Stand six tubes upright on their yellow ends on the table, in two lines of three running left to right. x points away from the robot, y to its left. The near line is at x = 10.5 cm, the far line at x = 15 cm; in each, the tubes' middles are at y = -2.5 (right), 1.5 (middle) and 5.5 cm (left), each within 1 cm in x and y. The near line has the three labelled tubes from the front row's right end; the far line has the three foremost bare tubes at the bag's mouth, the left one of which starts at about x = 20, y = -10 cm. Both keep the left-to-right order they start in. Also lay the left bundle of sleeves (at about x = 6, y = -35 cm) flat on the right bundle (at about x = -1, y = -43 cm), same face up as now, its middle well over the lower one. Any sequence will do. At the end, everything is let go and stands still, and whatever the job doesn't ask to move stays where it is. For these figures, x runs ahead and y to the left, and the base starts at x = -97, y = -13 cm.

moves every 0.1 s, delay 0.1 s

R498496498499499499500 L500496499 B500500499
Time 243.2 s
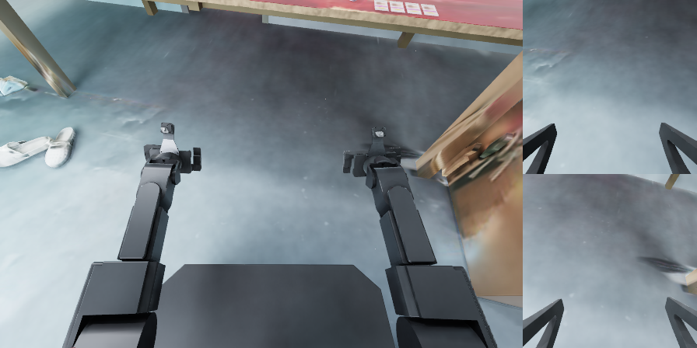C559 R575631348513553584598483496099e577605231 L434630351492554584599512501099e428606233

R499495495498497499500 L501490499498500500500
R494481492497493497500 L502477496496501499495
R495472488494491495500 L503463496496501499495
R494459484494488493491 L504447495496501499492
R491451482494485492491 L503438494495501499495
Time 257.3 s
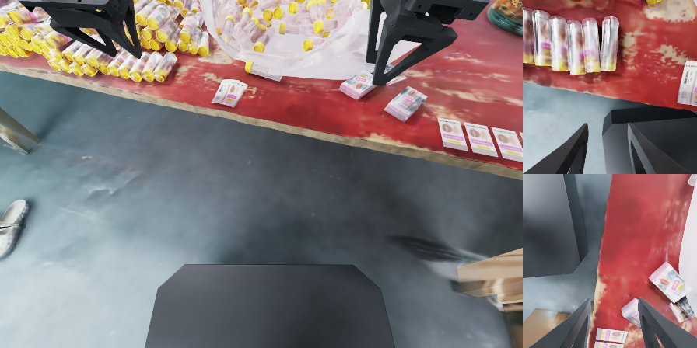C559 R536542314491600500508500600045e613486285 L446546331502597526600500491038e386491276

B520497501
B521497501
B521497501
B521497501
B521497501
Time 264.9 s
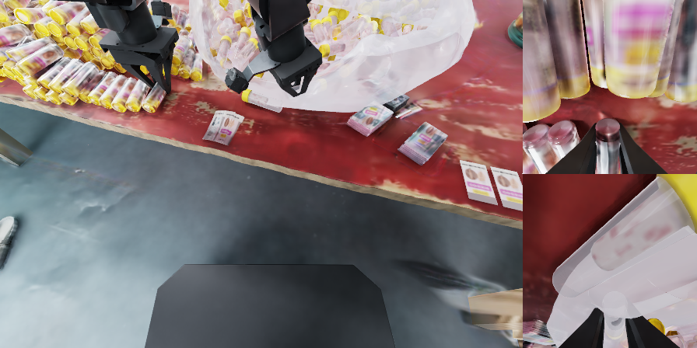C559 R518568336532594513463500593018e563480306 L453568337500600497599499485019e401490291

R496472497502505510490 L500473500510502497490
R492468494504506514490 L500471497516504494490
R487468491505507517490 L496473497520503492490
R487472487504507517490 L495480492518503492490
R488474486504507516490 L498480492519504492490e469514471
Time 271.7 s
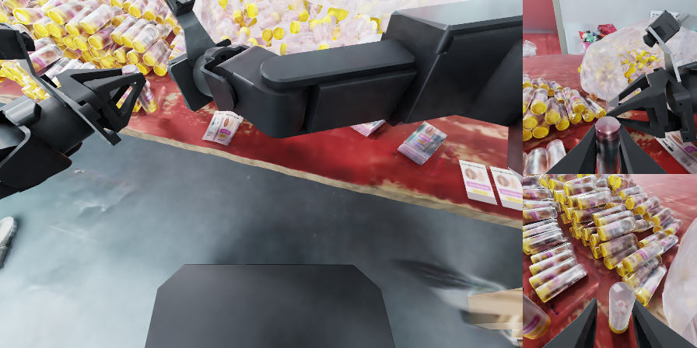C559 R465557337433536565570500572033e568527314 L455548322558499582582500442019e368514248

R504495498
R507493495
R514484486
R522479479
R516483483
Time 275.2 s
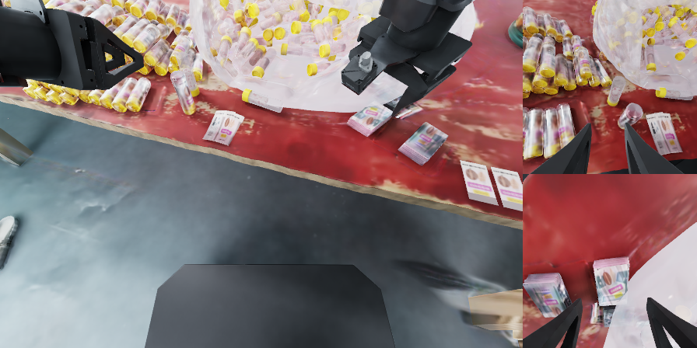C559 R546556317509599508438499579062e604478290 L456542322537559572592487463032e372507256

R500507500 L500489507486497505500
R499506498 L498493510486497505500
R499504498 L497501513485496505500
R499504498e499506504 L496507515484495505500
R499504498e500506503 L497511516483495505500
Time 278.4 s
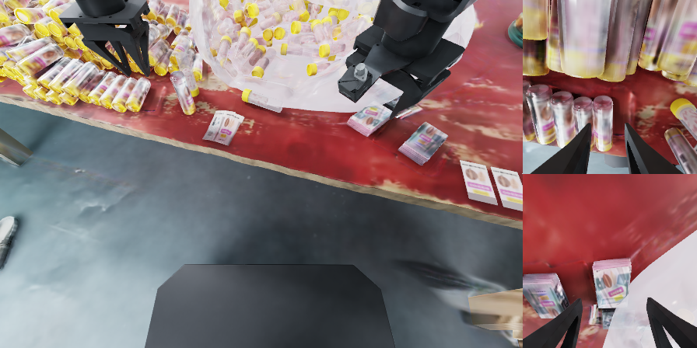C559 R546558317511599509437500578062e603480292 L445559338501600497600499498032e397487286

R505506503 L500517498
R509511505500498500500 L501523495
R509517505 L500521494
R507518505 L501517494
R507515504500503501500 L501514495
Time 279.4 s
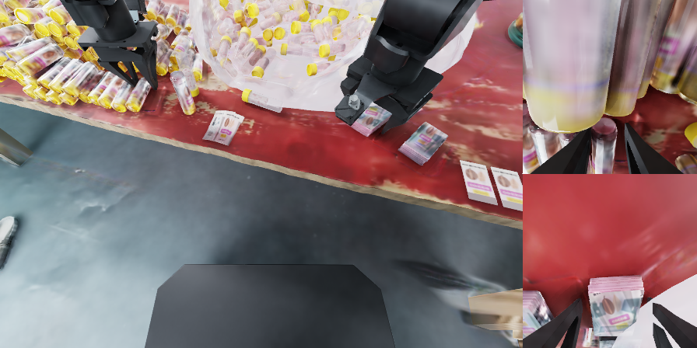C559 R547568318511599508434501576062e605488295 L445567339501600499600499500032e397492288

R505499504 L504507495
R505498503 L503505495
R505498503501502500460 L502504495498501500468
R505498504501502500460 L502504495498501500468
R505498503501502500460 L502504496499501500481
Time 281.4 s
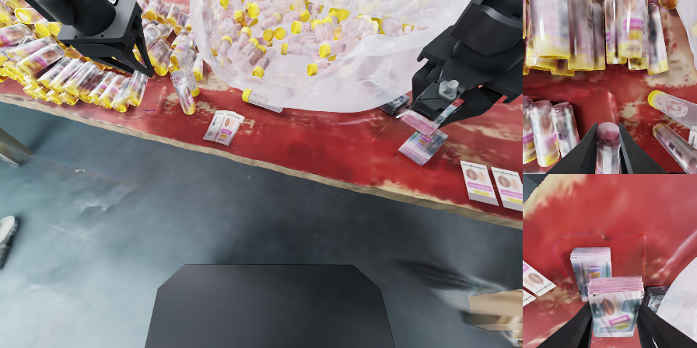C559 R563557309510599508435500576039e620483279 L450557336516595527598488483019e385495276

R510513486499497500490 L497488494517505493490
R504517492 L495488495517504493490
R498516493 L498490493516505493490
R497510494 L498491494517505493490
R498504496 L497493494517505493490
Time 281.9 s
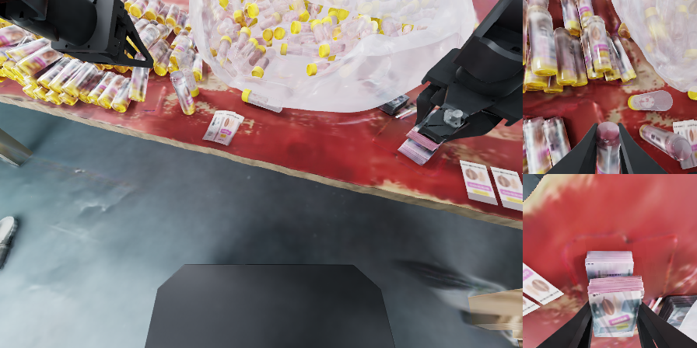C559 R566562307511599509434500575039e623487278 L453552335532580551593483467019e378500266

R498503496 L496496493516504493490
R498503496 L497498493516504493490
R498502496 L497499493516504493490
R498502496 L496501493515504494490e489516477
R498502496 L496502493515504494490e491515479
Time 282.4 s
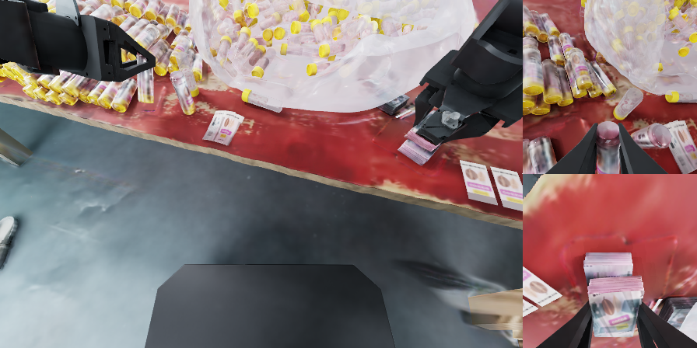C559 R566563307510599509434500575039e623488278 L456549333549556567585484450019e372506257

R499502497 L497502494515504493490
R500501498 L495500495516504494490
L494503495515503494490
L493507496514502494490
L493506497514503495490
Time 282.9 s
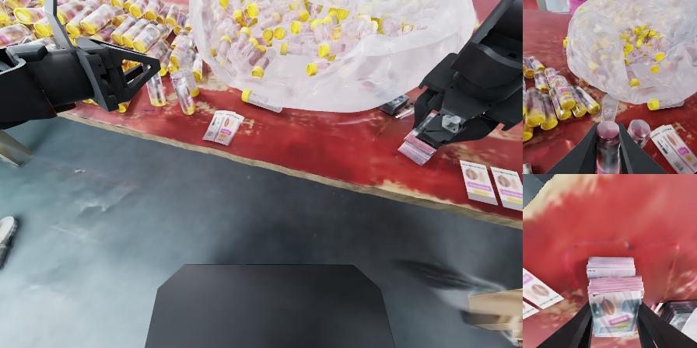C559 R566563306510599509433500574039e623488278 L460548329564525572576489436019e370512251

L491507499514503495490
L489507501513501496490
L489509501511500497490
L491510502507500498490
L491514504
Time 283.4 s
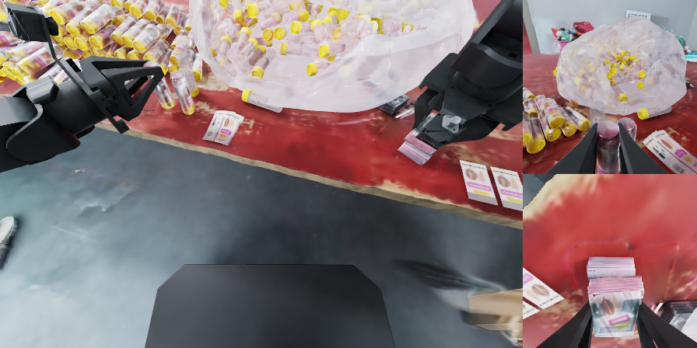C559 R566563306510599509433500574039e623488278 L461548326572500569569498428019e369515252

L491512504
L494510503502499501490
L495507503
L496509504
L496509504
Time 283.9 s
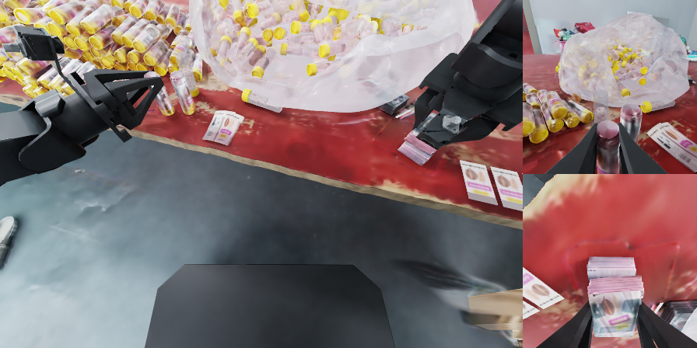C559 R566563306510599509433500574039e623488278 L460552326572498570570498428019e370516252

L497509503
L496508503
L496508503
L496508503
L496508503
L496508503
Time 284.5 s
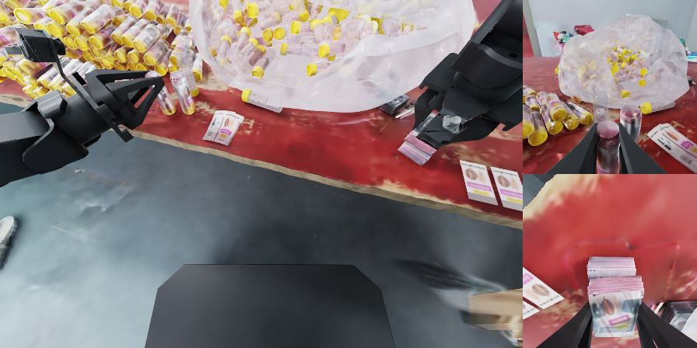C559 R566563306510599509433500574039e623488278 L460552326572497569569499428019e370517253

L496508502
L495508502
L495508502
L496508502
L495508502
L496507502
L495507502
R500501500500500500521 L496507502499499502516
R500501500500500500521 L495507502499499502516
R499500500500500500519 L495507501499499501513
L500494500
L502492500
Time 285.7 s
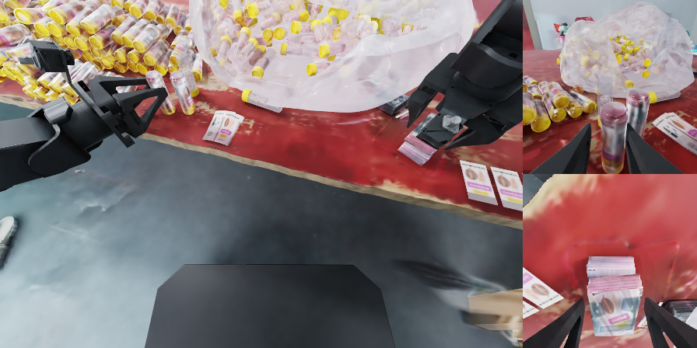C559 R566563306510599509433500574058e623488278 L459556327571501570570499429032e370517253

L502492500
L501494499
R500497500 L499491497
R500493500 L497488496
R500482500 L493478492498499501500
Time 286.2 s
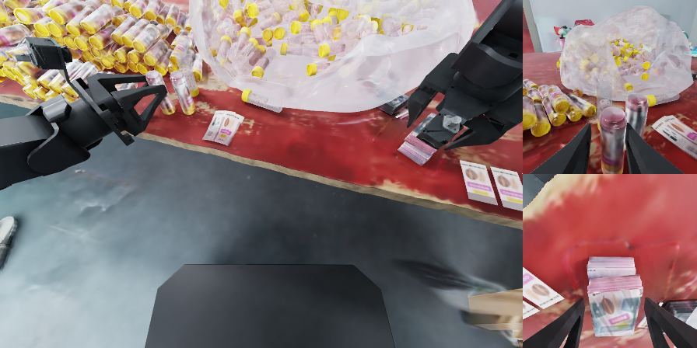C559 R566563305510599508433501574058e623487277 L459555326572499570570500428032e370517252

R500471502 L486472490494496502500
R500467505 L486472492491495504500
R501469506 L492481494487495506500
R500474507 L495483495486494506500
R499478508 L495483494486494506500
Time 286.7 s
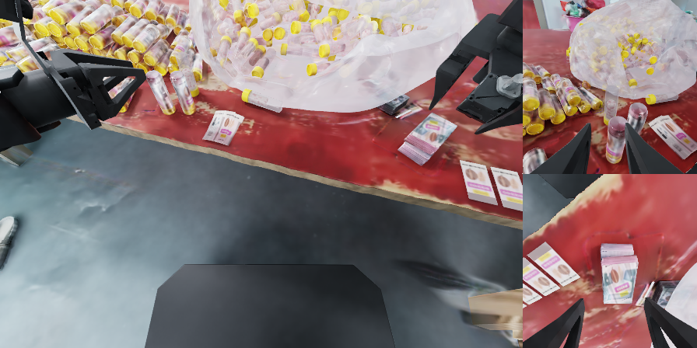C559 R566550304509599507432500573058e623479273 L454547325565521573575492435032e367511243

R499485506 L495483494486495507500
R499490507 L495483495487495507500
R499494506 L496482496487494506500
R498496505 L498484495486495506500
R498497505 L502486496486497506500
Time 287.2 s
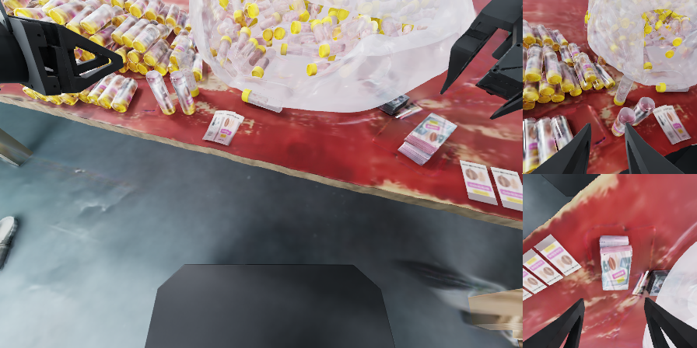C559 R566545304509599508432500574058e621475271 L448543323550552570585486450032e367507240

R499497505 L503488499486497506500
R499497505 L502492503486496507500
R499497505 L499495507486495507500
R499498503 L498502511485495506500e509497531
L496506515484494506500e511498532
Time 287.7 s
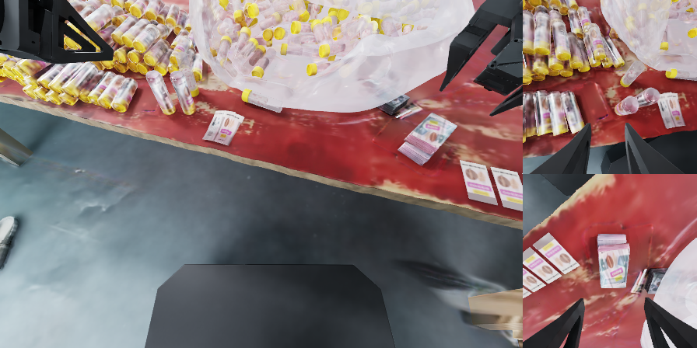C559 R566545305510599508432500574058e621475271 L447540322535576555592485463032e370504249

L496513518484494506500
L495515519484494507500
L493516519483493508500
L493513520484493508500
L494514520484493508500
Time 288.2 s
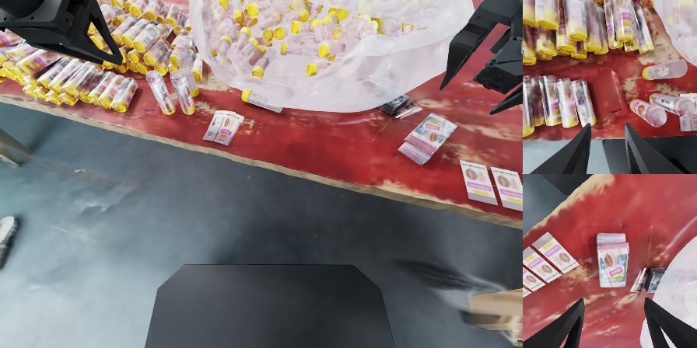C559 R566545305510599509433500574058e621474271 L444547329519593531597488477032e377501264

L492515519484492508500
L495508514491495505500
L496506513493496504500e515483515
L494507511490495505500e517479515
L495506513491496506500
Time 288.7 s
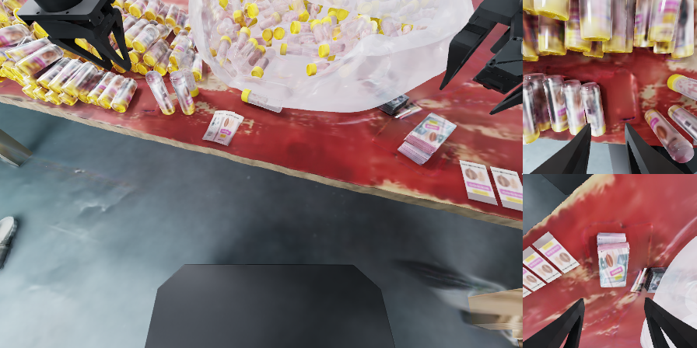C559 R566545305510599509433500574058e620474271 L441553334507599510599494488032e384496275

L498508509493497503500
L497508505494497502500
L498509503494497502500e513484508
L500509503495498502500e515481508
L497503505498499504500
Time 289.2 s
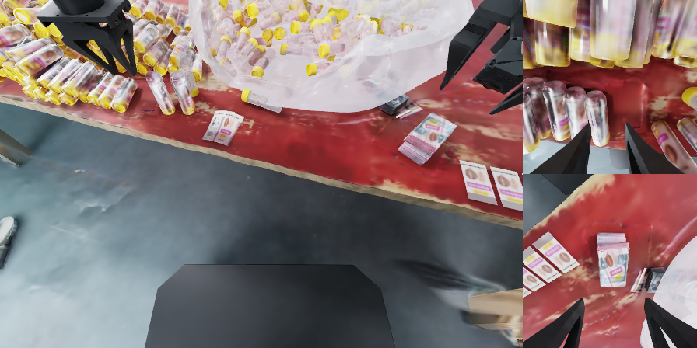C559 R566545305510599509433500574058e620474271 L440558337502600499600498493032e390491281

L500504503
L500506500
L501504499e506493502
L501503499e506493502
L499499501
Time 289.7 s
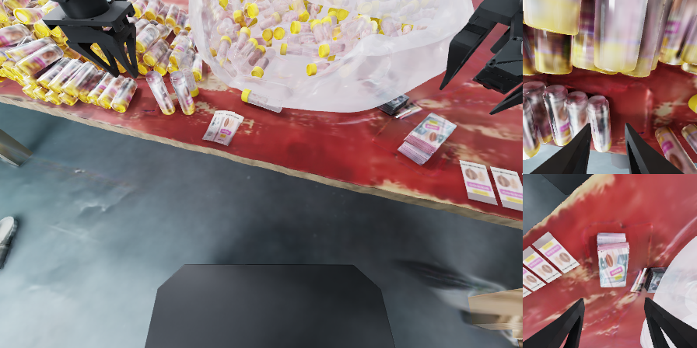C559 R566545305510599509433500574058e620474271 L439560337500600497600499494032e393488282

L502497503
L502498502
L502499502
hold
hold
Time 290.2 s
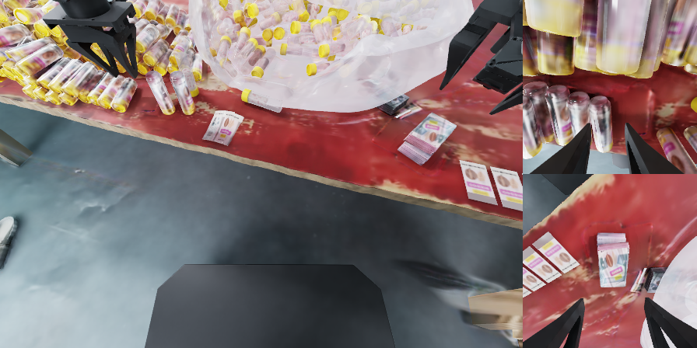C559 R566545305510599509433500574058e620474271 L439559338500600497600500493032e394487283

hold
hold
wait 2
L499505500500497500500
L498510500500495499500
L498516499499497499500
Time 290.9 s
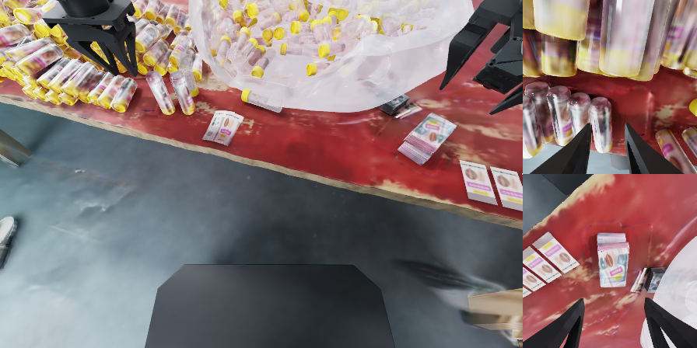C559 R566545305510599509433500574058e620474271 L439559338500600498600500496032e394487283

L499522497
L498521496
L498517496
L499514496
L499516495
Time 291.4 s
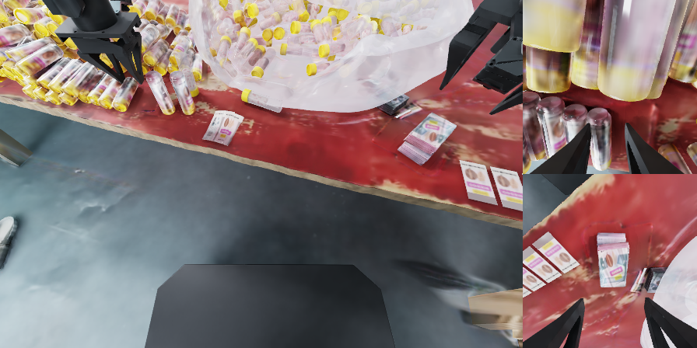C559 R566545305510599509433500574058e620474271 L440564339501600500600499497032e394490284

L499517494
L499519493497499501500
L500520493496500501500
L501520491496501500500
L501517491496501501500
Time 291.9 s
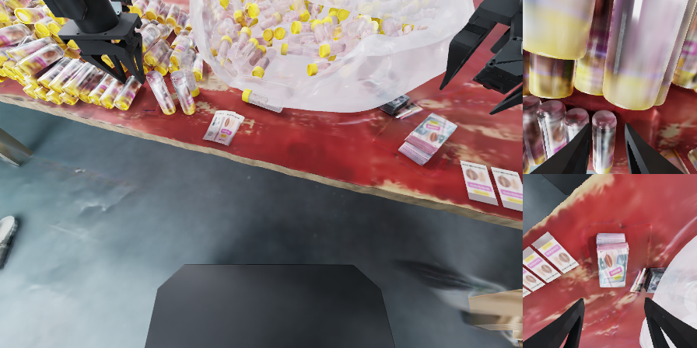C559 R566545305510599509433500574058e620474271 L440566340501600501600499498032e394490284

L500506495
L501503497499500500468
L501504497499500500468
L501503496499500500481
L501503496499501500481
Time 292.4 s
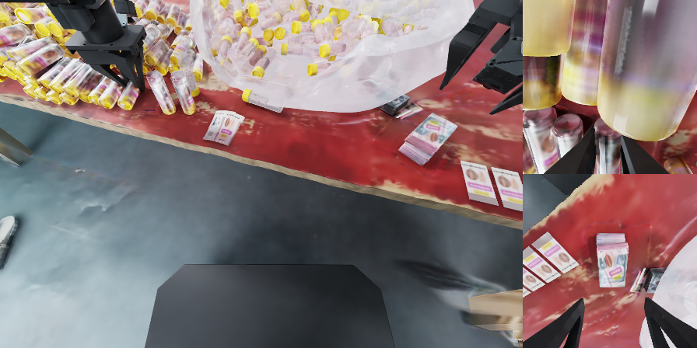C559 R566545305510599509433500574058e620474271 L440568339501600499600499499020e394492285

L501504496499501500481
L501498497
L501492497
L501484497503502498490
L501475499508503497490
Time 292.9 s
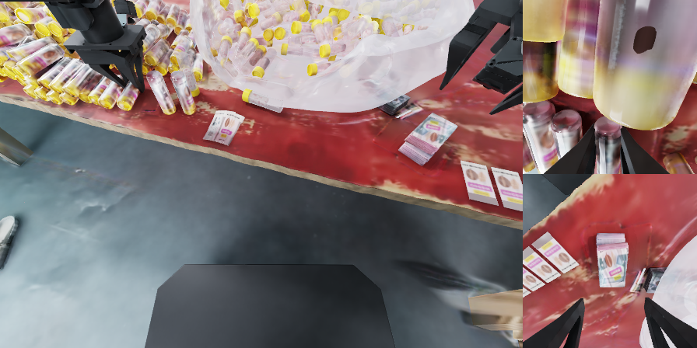C559 R566545305510599509433500574058e620474271 L440567338501600498600499498020e393492284

L501477497513505494490
L497483496516506492490
L496489492516506492490
L498489493517507492490
L500489492516507492490
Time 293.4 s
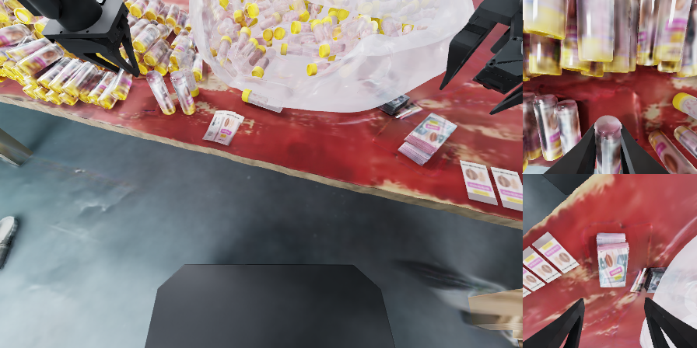C559 R566545305510599509433500574058e620474271 L443558338513597522598490485020e385492275

L498490492515506492490
L498492492515507492490e478520470
L497492492515506492490e479521469
L497495491515505492490
L498493492516506493490
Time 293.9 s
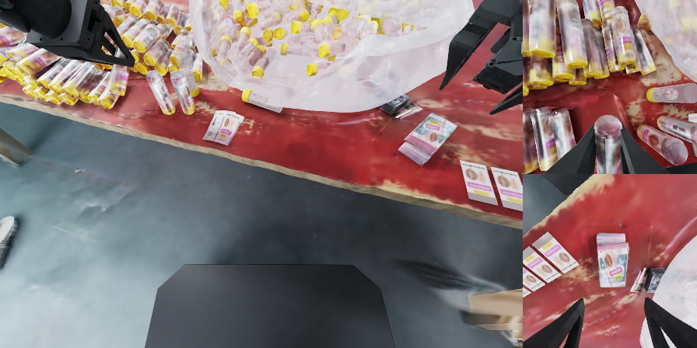C559 R566545305510599509433500574058e620474271 L445552336532583545593483467020e376499261

L498496491515506492490
L496498492515505492490
L495502491515505493490
L496503492515505493490
L497505491514505493490
